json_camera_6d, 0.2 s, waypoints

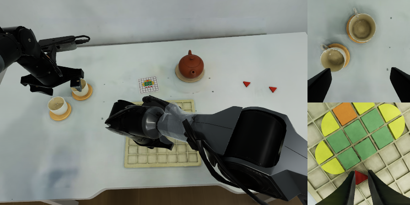R -6 109 654, 25 35 90, 87 34 -37, 19. L -265 -41 652, 8 38 92, 99 -12 -4, 83. Camera 630, -7 -53 -84
{"right": {"position": [-0.006, 0.109, 0.654], "rotation": [0.435, -0.873, 0.221, 0.866, 0.339, -0.367], "gripper": 0.019}, "left": {"position": [-0.265, -0.041, 0.652], "rotation": [-0.099, -0.917, 0.385, 0.992, -0.123, -0.037], "gripper": 0.083}}

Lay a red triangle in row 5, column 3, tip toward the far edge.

{"right": {"position": [-0.006, 0.110, 0.654], "rotation": [0.437, -0.871, 0.224, 0.866, 0.340, -0.368], "gripper": 0.007}, "left": {"position": [-0.264, -0.041, 0.652], "rotation": [-0.099, -0.917, 0.385, 0.992, -0.123, -0.037], "gripper": 0.084}}
